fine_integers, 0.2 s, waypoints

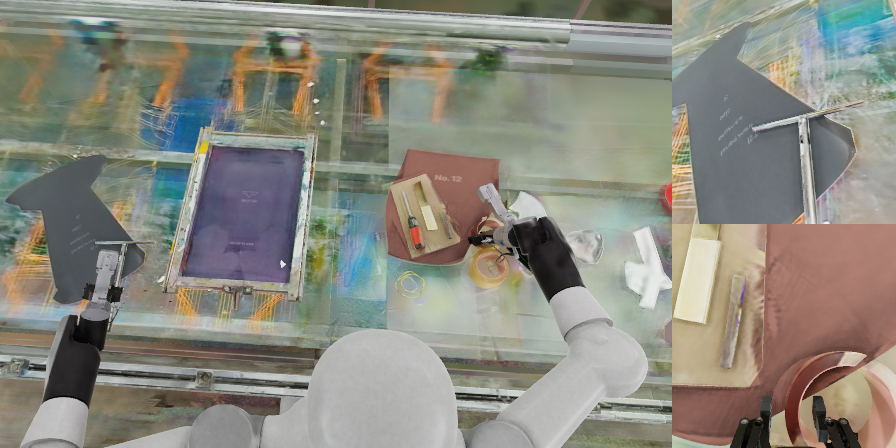R 585 -357 45, 39 18 -90, 42 -91 0, 35. L 356 685 83, 61 38 -69, 7 -90 -43, 31. Camera 23 53 1254, 43 1 -90, 6 -100 1
58459,-35684,4522,-29102,-6383,-6546,3495,35577,68550,8325,-25457,1025,-8971,3062

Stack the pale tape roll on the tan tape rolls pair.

58456,-35691,4519,-29093,-6371,-6495,0,35586,68555,8333,-25464,1034,-8965,3094
